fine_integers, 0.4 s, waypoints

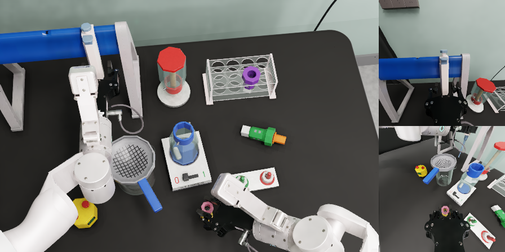R 391 -80 85, 45 65 -61, 82 -58 -1, 23. L 675 117 185, 98 0 -20, 0 -100 -1, 45. Camera 179 -19 1007, 39 -4 -92, -11 -99 0
39089,-7974,8528,-22286,-11449,-10825,2339,67518,11694,18496,-24311,113,-19868,4491

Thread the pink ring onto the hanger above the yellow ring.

39158,-8072,6213,-22334,-11423,-10800,1230,67508,11688,18482,-24306,111,-19857,4440
